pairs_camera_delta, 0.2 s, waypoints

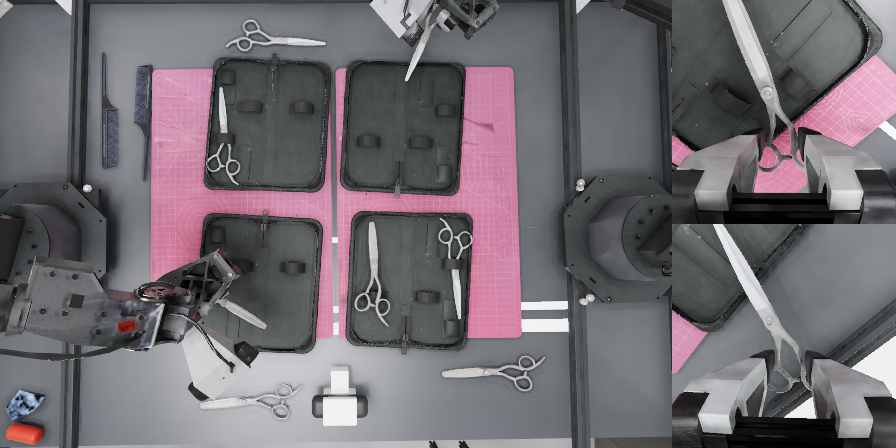R 154 -326 651, 3 -1 100, -66 -75 2, 23. L -199 98 623, -4 2 100, -78 63 -4, 25. Camera 700, 0 -5 -100

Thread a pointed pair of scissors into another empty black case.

R: position x=+15 y=+1 z=-3 rotation rx=+2.4 ry=-1.0 rz=-21.6 grip=-23 | L: position x=+40 y=-74 z=-1 rotation rx=+1.0 ry=+0.4 rz=+12.0 grip=-25
